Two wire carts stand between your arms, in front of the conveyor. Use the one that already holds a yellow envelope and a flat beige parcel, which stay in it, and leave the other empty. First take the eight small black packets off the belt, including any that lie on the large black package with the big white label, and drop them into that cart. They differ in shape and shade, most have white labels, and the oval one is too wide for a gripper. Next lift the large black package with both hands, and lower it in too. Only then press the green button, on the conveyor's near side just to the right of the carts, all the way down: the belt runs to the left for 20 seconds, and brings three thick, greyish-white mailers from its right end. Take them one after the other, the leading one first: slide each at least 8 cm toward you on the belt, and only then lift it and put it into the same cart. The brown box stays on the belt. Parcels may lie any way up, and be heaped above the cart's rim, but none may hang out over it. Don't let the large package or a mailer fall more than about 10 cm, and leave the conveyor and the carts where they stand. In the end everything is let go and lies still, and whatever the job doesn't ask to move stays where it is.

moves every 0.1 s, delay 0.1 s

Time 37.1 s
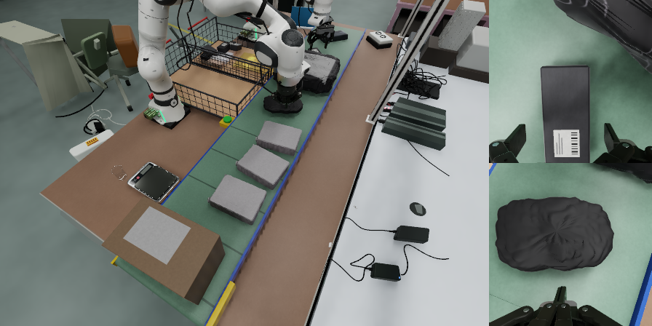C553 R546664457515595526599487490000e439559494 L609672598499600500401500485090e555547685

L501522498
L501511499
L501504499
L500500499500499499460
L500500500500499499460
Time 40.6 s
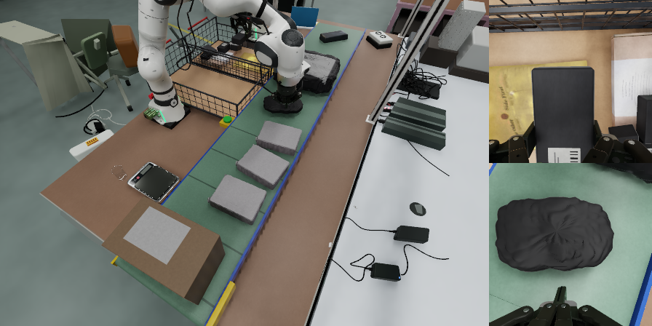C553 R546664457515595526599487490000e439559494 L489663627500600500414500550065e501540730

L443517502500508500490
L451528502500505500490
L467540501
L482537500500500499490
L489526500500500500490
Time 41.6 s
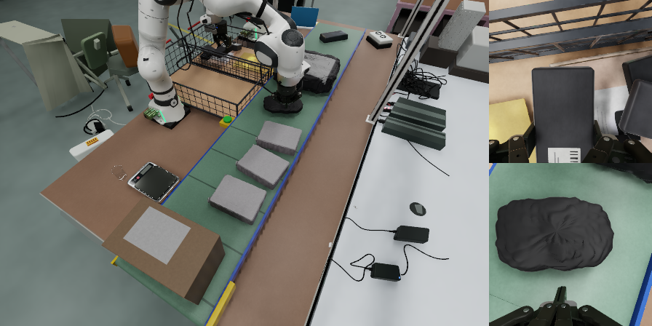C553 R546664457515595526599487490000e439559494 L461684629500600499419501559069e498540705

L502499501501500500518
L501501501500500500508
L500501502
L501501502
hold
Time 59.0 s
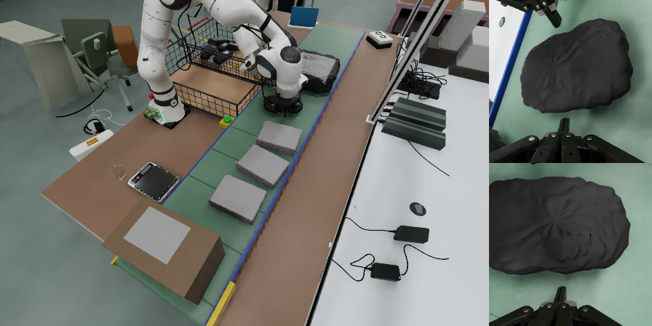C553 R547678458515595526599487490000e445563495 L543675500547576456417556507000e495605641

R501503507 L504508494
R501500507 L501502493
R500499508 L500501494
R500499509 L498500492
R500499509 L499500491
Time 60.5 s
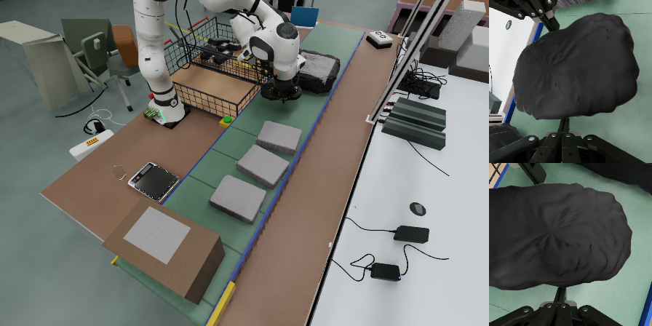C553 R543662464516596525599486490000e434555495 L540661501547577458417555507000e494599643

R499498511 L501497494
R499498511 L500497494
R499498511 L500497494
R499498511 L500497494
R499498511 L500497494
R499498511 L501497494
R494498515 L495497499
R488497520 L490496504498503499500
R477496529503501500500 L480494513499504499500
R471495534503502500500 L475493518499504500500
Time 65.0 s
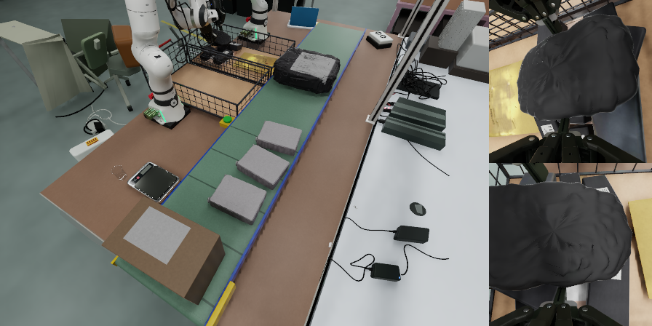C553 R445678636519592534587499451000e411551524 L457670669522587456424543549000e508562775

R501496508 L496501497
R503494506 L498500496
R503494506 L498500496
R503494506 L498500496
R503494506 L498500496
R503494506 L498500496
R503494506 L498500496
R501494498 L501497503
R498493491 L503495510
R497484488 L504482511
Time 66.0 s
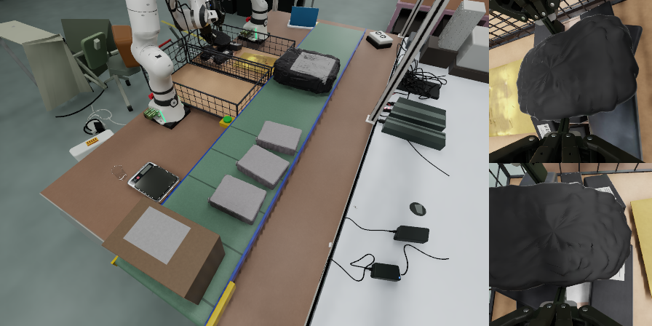C553 R444678636520592535587500451000e410551524 L456670671521587456424543549000e509562775

R496477489 L504472508
R503466491 L506465496
R507463487 L510467490
R520472474499500501500 L519479472502500501500
R529483464498499502500 L527490461504499503500
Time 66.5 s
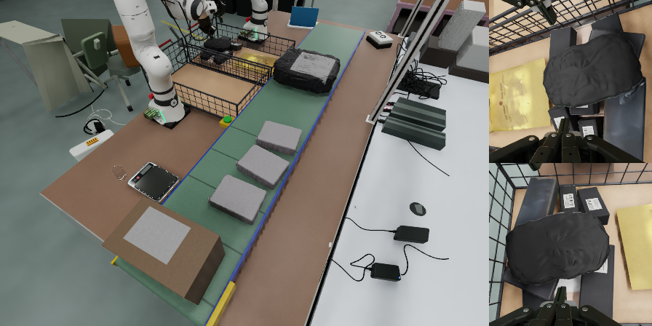C553 R446663630520591535587500451000e399547514 L459656670521588456424542549000e518563777

R541490456497499502500 L534497448505499505500
R543488455497499502500 L533496445506500505500
R542486454497499502500 L535496447506500504500
R541487453497499502500 L538496450506499504500
R541488454497499502500 L543496454505499504500
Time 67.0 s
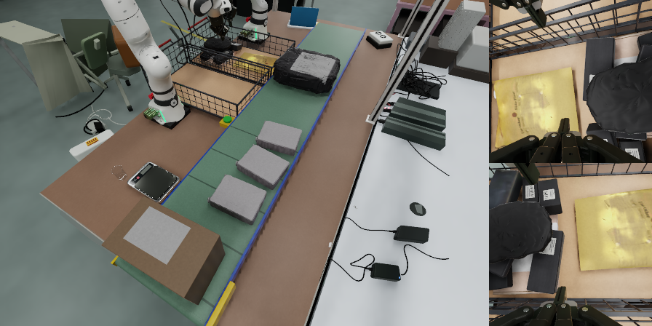C553 R468657607517594531588500452000e393545505 L477653644514593465419531550000e511555767

R542488454497499502500 L547495457505500505500
R543488454497499502500 L551496463505500505500
R543488454497499502500 L553496466506500505500
R543489455497499502500 L555495470506499504500
R543490456497499502500 L556494471506499504500
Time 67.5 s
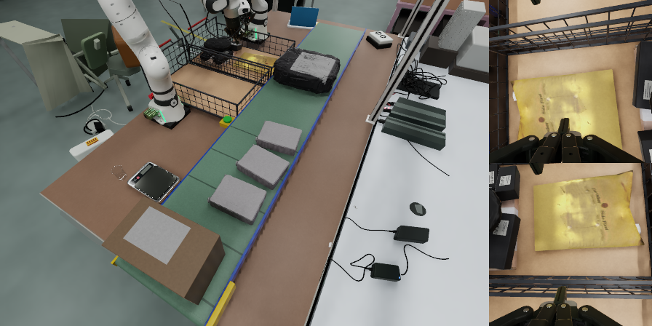C553 R490651582514596526588500453000e394545501 L504651624506596474415519550000e507545751

R544492455496499502500 L557495473506500504500
R544492454496499501500 L556495473506500505500
R544492454497499502500 L557495472506499505500
R543492454497499502500 L557495471506499504500
R544493454497499502500 L557495471506500504500
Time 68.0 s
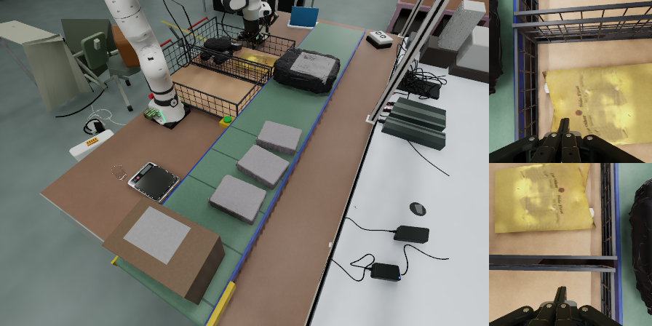C553 R513647557511597521589500454000e404546501 L534648610498599484413506549000e511538730

R544494455497499502500 L556495472506500505500
R544495455497499502500 L558494473506499505500
R545495454497499502500 L558495472506499505500
R545495455497499502500 L557495471506499505500
R545495454497499502500 L557495471506500505500
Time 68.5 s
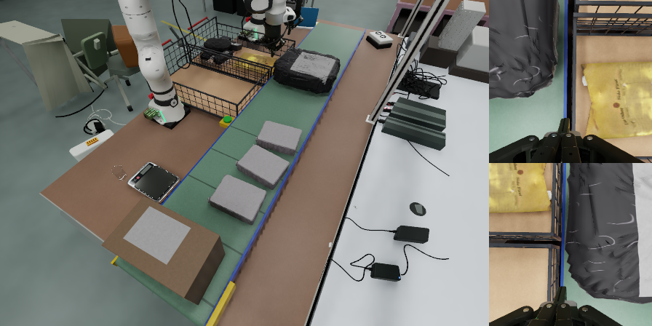C553 R537645533509598516589500455000e420549502 L565645596490599493412494546000e525536707

R545495454496499502500 L557494472506500504500
R544495454496499502500 L557494472506499504500
R540495459497500502500e540522490 L551495474505499504500
R537496462498500502500e538524488 L547496477505500505500
R526496473 L532497484504500503500
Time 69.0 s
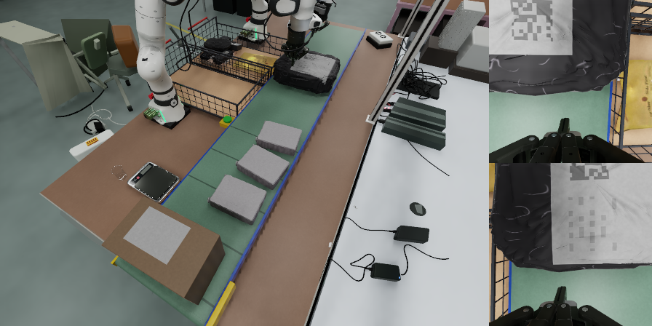C553 R559644509506599510589499455000e438558500 L594643582482598502411483543000e543543686

R517497485499499502500 L522497489503500502500
R507497496 L508498495
R502497497 L503499499
R499498499
hold
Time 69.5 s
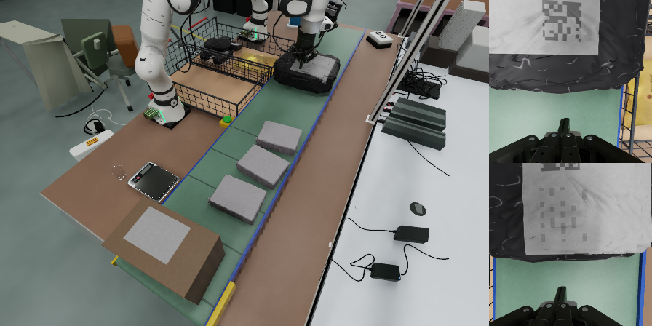C553 R565643503504599510590500456000e446564498 L601642578479598505412479542000e550548679

hold
hold
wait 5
R499510502 L499510499
R497519503500501499500 L498519498500501500500
R498532504 L498533497
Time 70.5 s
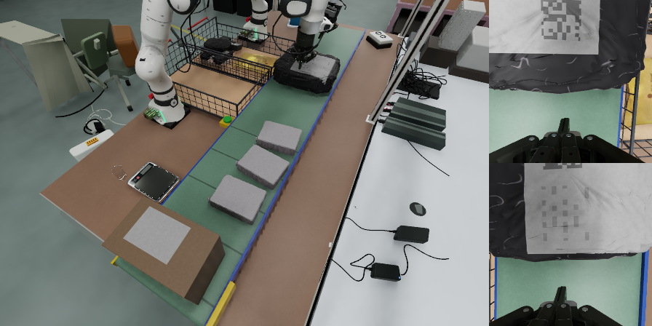C553 R564645503504599509590501456000e446564498 L601644578479598505412479543000e550548678

R497538504 L498539498
R499538503 L499538499
R502535501 L500534499
R504520504 L500519496
R505509506 L498509494
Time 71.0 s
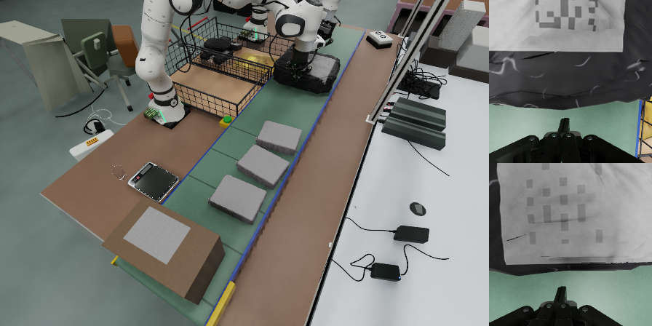C553 R563663504504599509589500455000e447565499 L600663577479598506412478543000e553552675

R505500509 L496500493
R505500508 L496499493
R505501508 L496501492
R506500508 L496501490
R507500510 L494500485
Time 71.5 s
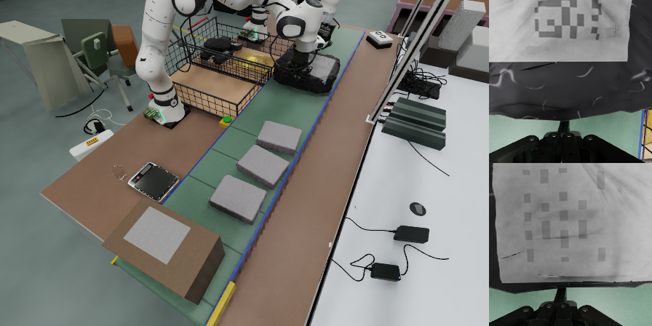C553 R565664508505599509589500455000e449566500 L599664575479598506412479543000e554553673

R509500514 L491500481
R509500515 L491500482
R508500515 L491501483497501500500
R508494515 L490496483496501501500
R508489515 L490490483496500501500
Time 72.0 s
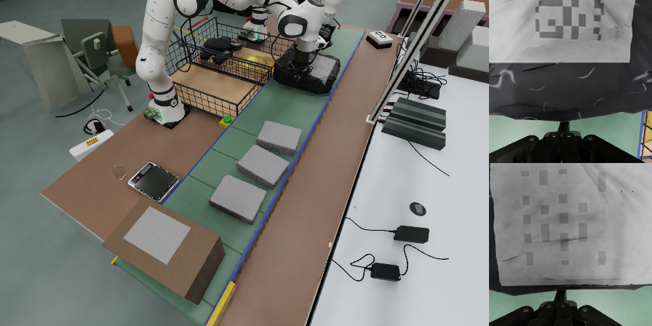C553 R565664507503600507589501455000e450567500 L600664575480598509412478543000e554554672

R508479515 L490480483496500501500
R508470516502501498500 L490470485496500501500
R507467518503501498500 L490467486497500501500
R507470517503500498500 L489471486497500501500
R508479516503500498500 L489480485497500502500
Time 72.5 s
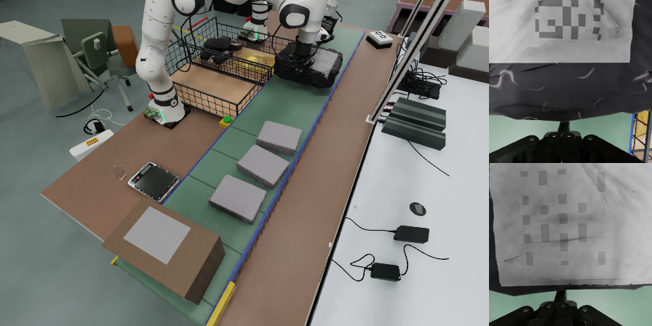C553 R565654507503600507589501455000e448566500 L600654574481598508412479543000e553552674

R508483517503500498500 L490484485496500501500
R508489517503500498500 L490490486496500501500
R508493517503500498500 L489494486496500501500
R508496517503500497500 L489496486497500502500
R508496517503500497500 L490496486496500502500
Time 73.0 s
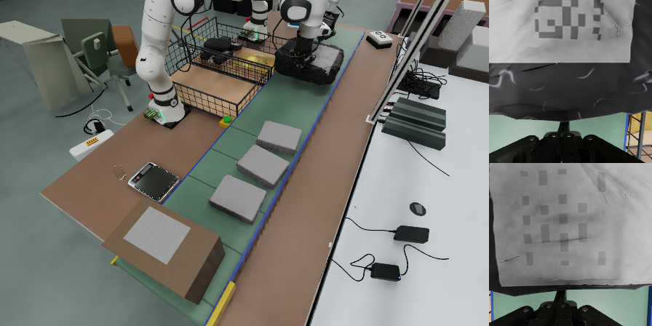C553 R565650507502600507589501455000e448565500 L600650574480598508412479543000e553552674

R508495517503500497500 L490496485496500501500
R507495516503500498500 L489496484496500501500
R507495516503500498500 L489496485496500501500
R508495517503500497500 L490495485496500501500
R508495517503500497500 L490495485496500501500
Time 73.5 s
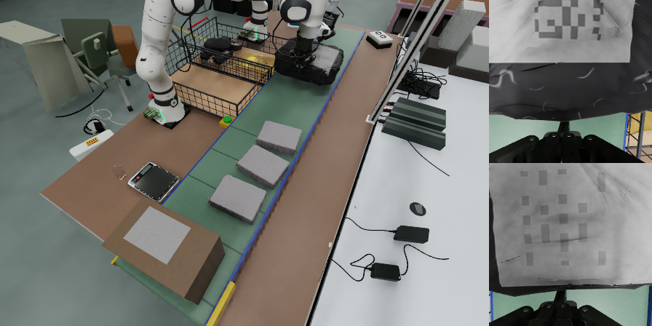C553 R565650507502600507589501455000e448565500 L600650574480598508412478542000e553552674

R508495517503500497500 L490495485496500501500
R507495517503500498500 L490495485496501501500
R508495517503500498500 L490495485496501501500
R503494522503500497500 L485495491496500501500
R499493528503500497500 L481494497497500501500
R489492539503500497500 L472493508496500501500
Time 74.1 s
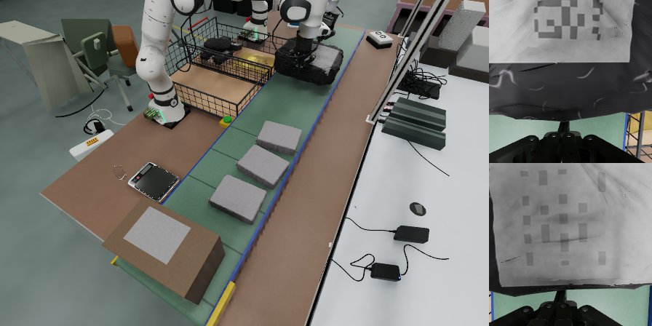C553 R564650508502600507589501455000e447565501 L599650575480598508412478543000e551550676

R485491545502501497500 L468492514496500501500
R478491554502501497500 L461492523495501501500
R474492558503501497500 L458492527496501501500
R472493560503500497500 L455493529495500500500
R472493559503500496500 L455493529495500500500
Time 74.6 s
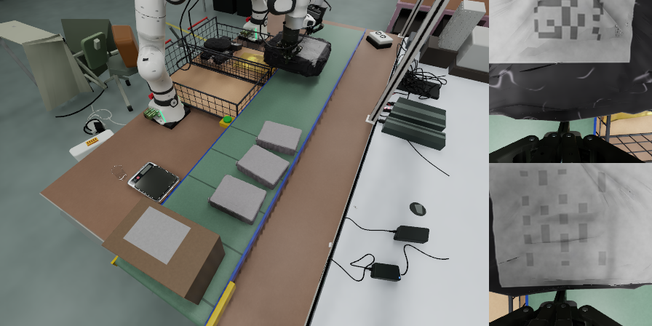C553 R550648526502600506589501454000e436557504 L585648593480598509412478543000e539541690

R472494560503501496500 L456495529495501501500
R472494560503501496500 L456495529495501501500
R473494558503501496500 L456495529495501501500
R473494559503501497500 L456495529495500500500
R473494559503501497500 L456495530496500501500
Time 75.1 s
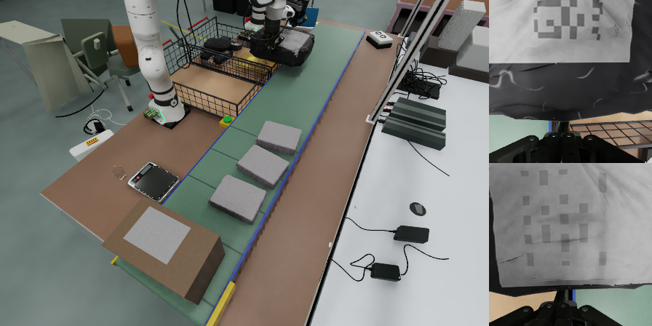C553 R531648550503600506589500454000e423551506 L567647616481598509413479544000e520536711

R474494559503501497500 L456495529496500501500
R474494559503501496500 L456495530496501501500
R473494559503501496500 L456495530495501501500e473517558
R474494558504500496500 L456495529495501501500e477522560
R475493557504500497500 L457495529495501501500
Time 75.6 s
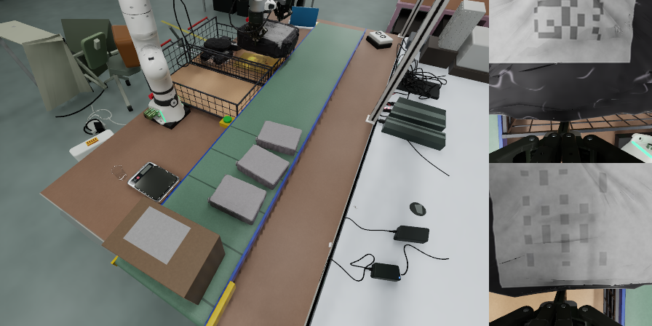C553 R512648573503600505588499453000e415548509 L549648639482598509413480545000e502541736

R481494550504501497500 L463495522495501501500
R485495545504501497500 L467496517496500502500
R495506532504501497500 L476507505496500502500
R501515525504501496500 L483516498496500502500
R507526518504500497500 L489527491495500501500
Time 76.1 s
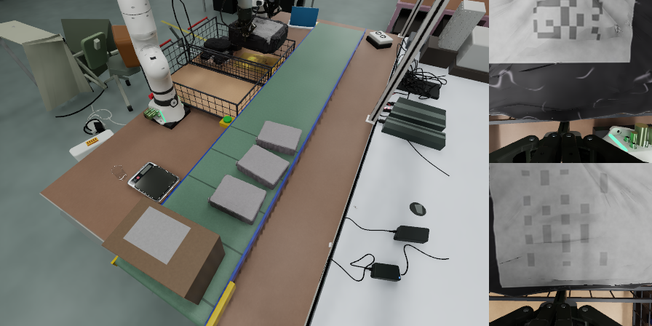C553 R500651588504600505588499453000e413548511 L536651654482598509413480545001e495553757

R509530516504500497500 L491531489496500502500
R509531514503501497500 L492533487496500502500
R510531514503501497500 L493532486496501502500
R509527514504500497500 L493528486496501501500
R509524514504500497500 L492525487496500501500
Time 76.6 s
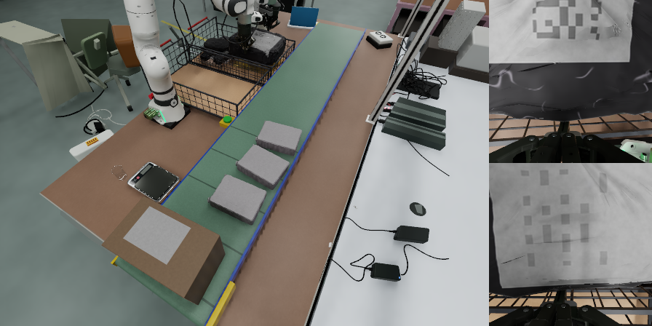C553 R500670589504600505588499452000e419551515 L536669655482598508413480545001e497548750

R510517514504500497500 L493519486496500501500e462504469
R511511515504501497500 L496516488495500501500
R510507515504500497500 L495512488496500501500
R509506514503500497500 L493509488496500501500e498497486
R509501514503500497500 L494504488496500501500
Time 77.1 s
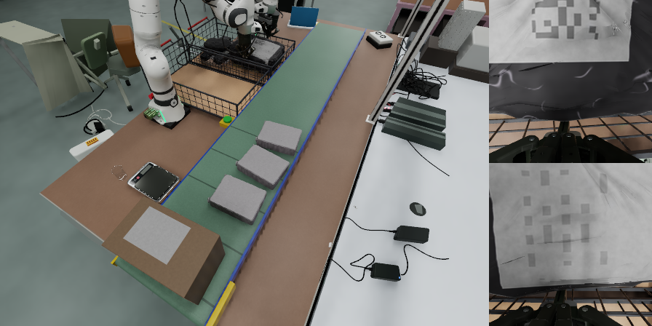C553 R499681589504600505588499453000e424553518 L535680655482598508413480545001e487547737

R510496515503501497500 L495499488496500501500e503498497
R510495515503501497500 L495495488497500501500e508496502
R510495515503500497500 L494495488497500501500e509495502
R510495515504500497500 L494496488497500501500
R510495514504500497500 L494496488496500501500
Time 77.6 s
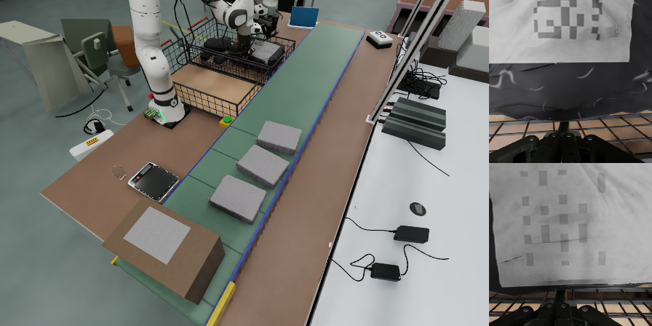C553 R499682589504600505588498452000e424553518 L535682655482598508413480546001e487547734

R510495514504500497500 L494496488496500501500
R510495514504500498500 L494496488496500501500e503499502
R510495514504500498500 L494495488497500501500e506497502
R510495514503500497500 L494495488497500501500e507497502
R510495515503500497500 L494496488497500501500
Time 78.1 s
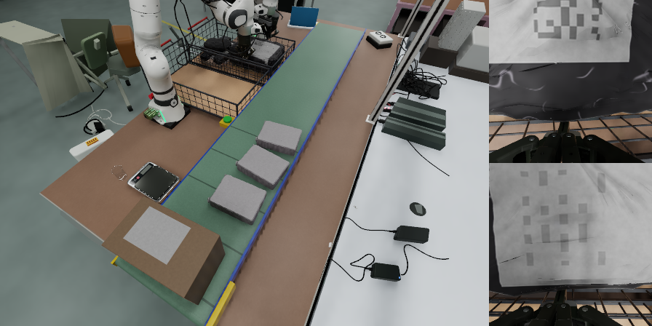C553 R499682589504600505588499453000e424553518 L535682655482598508413480546001e486547735

R510495515503501497500 L494496488496500501500
R510495515504501498500 L494496488496500501500
R510495515504501498500 L494496488496500501500e503499502
R510495515504500498500 L494495488497500501500e507497502
R510495514503500497500 L494495488497500501500e508496502
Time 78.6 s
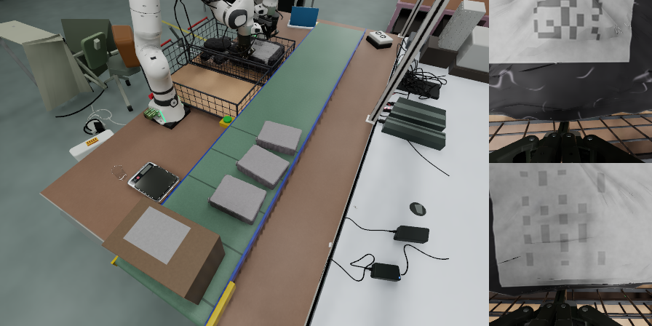C553 R499682589504600505588499452000e424553518 L536682655482598508413481546001e486547734

R510495514503500497500 L494496488497500501500
R510495515503500497500 L494496488496500501500
R510495515503500498500 L494496488496500501500
R510495515503500498500 L494496488496500501500e503499502
R510495515504501497500 L494495488497500502500e507497502
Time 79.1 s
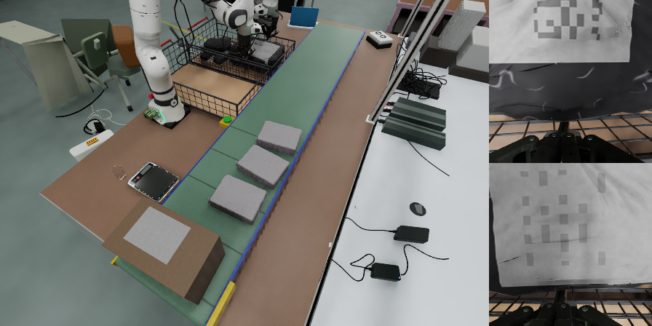C553 R499682589504600505588499453000e424553518 L536682655482598508413481546001e486547734

R509495515504501497500 L494495488497500502500e507497502
R509495514504501497500 L494495488497500501500
R509495514503500498500 L493496488496500501500
R509495514503500498500 L493496488496500501500
R509495514503500498500 L493496488496500501500e504498503
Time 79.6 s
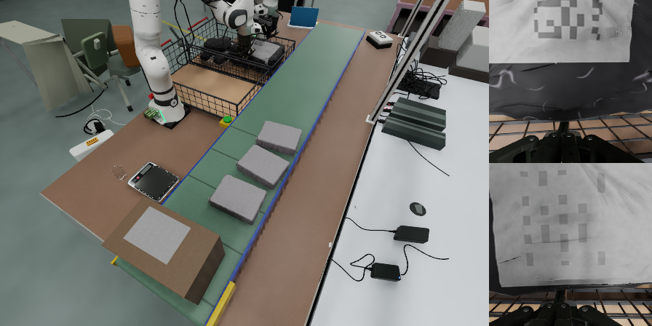C553 R500682589504600505588499452000e424553518 L536682655482598508413480545001e487547734

R509495514504500497500 L494495488497500501500e508496503
R509495514504500497500 L494495488497500501500e509496503
R509495514504500497500 L494495488497500501500
R509495515503500498500 L494496488496500501500
R509495515503500498500 L494496488496500501500
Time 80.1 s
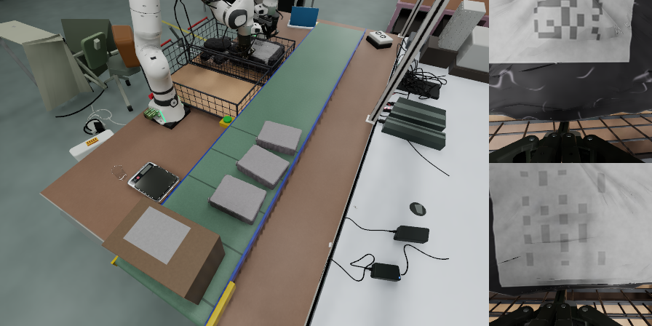C553 R500682589505600505588498453000e424553518 L536682655482598508413480545001e487547734

R509495514503500498500 L494496488496500501500e503499502
R509495514504500497500 L493495488497500501500e507497503
R509495514504500497500 L493495488497500501500e508496503
R509495514504500498500 L494496488497500501500
R509495515503501498500 L494496488496500501500
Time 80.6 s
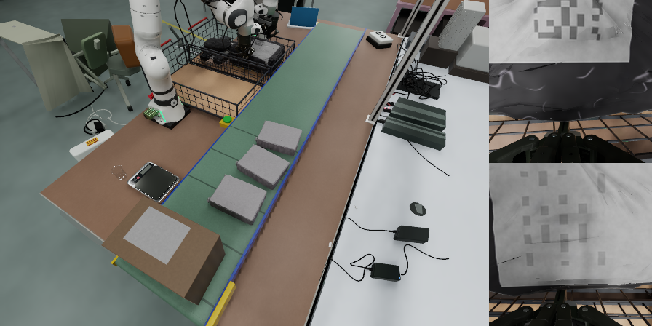C553 R500682589505600505588498453000e424553518 L536682655482598508413481545001e487547735

R509495515503501498500 L494496488496500501500
R509495515503500497500 L494496488496500501500
R509495514503500497500 L493495488497500502500
R509495514503500497500 L493495488497500502500
R509495514504500498500 L493495488497500502500
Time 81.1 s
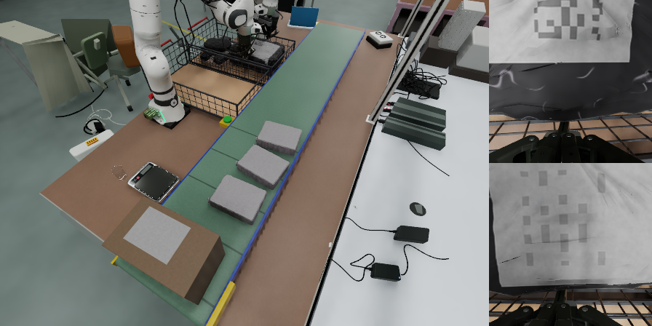C553 R500682589504600505588498453000e424553518 L536682655482598508413481545001e486547734

R509495514504501498500 L494496488497500501500
R504495507504501498500 L497494495501500503500
R500494500503500497500 L500493502506500506500
R498486497503500498500 L503480501505500505500
R495479494 L508470498
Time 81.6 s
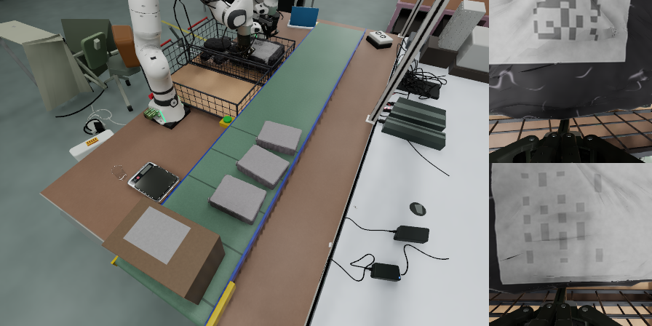C553 R500680589507599508588498452000e422552517 L536680656478597512414475544001e485547733

R496465495 L509457499
R498454497 L510450498
R497457487500501500500 L525457489498500498500
R496468476499503501500 L538470484495500497500
R493489457500507501500 L551484478493500495500
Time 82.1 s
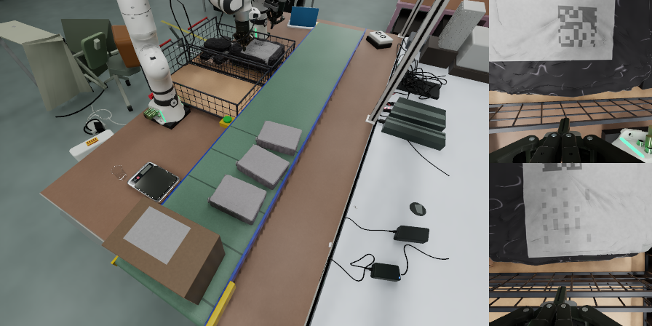C553 R498661584507599508587498451000e410548510 L544659652480597510414478545001e480552737

R491498446500510501500 L557487475492501494500
R489503436500511501500 L560489471492501493500
R490502437500511501500 L559489473492500494500
R491501437500511501500 L558488472491500493500
R490502436500511502500 L558488472491501493500
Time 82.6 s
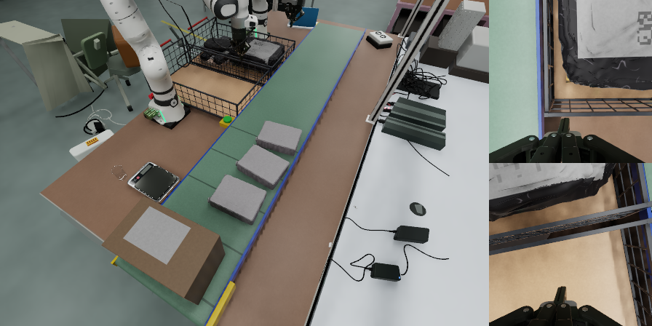C553 R493660553506600505576499435000e395545500 L574652638492600496412495548001e488544721

R490502437500511501500 L553489475492501494500
R490501436499511501500 L548491478494500495500
R490501436499511501500 L534493484495500496500
R490501436499511502500 L522495489497500497500
R491502436500511501500 L508498496
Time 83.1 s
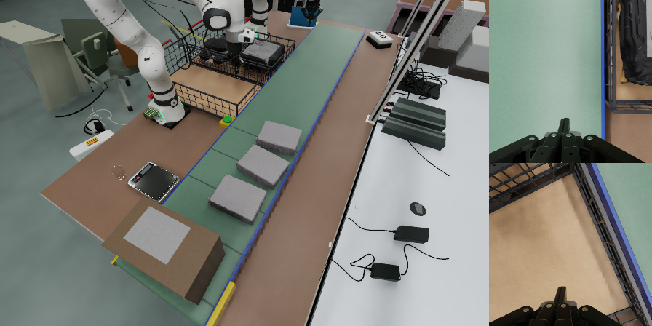C553 R488661519504600502560500420000e381546493 L598647627502599484413509548001e502538711

R490502436500511501500 L503499499
R490501436499511501500
R490501435499511501500
R491501436499511501500
R491502436500511501500
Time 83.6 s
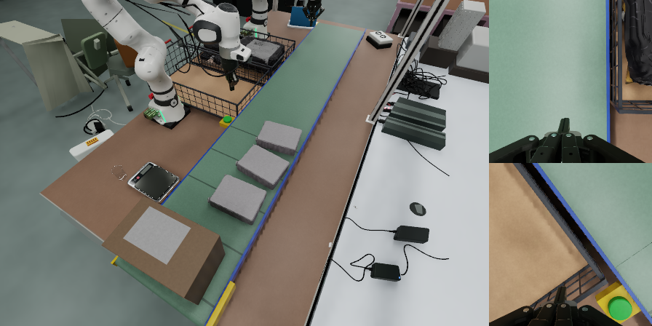C553 R482662485502600500541500409000e375547493 L599647626503599484413510548001e504538710

R492508443500510502500
R494514448500509502500
R498528467499505501500
R501536481
R501534494
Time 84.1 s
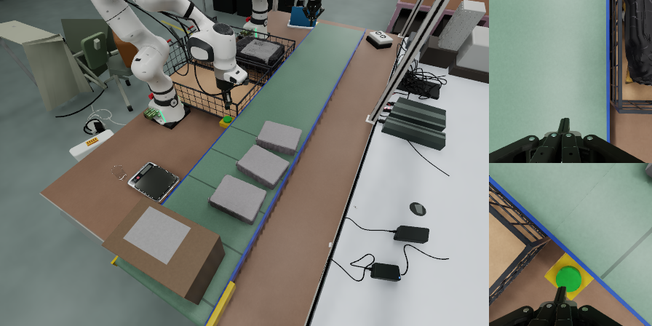C553 R478671460499600500527500404000e381546492 L599647626503599484413510548001e504538710

R502525496
R502509499
R502502500
R502499500
hold
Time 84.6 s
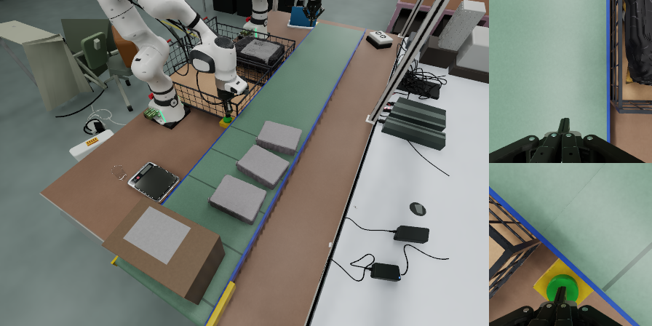C553 R478679459500600499527499404000e389545490 L600647626503599483413510548001e504538710

hold
R501502500
R501504500
R501507500
R501508500
R501507500
R501507499
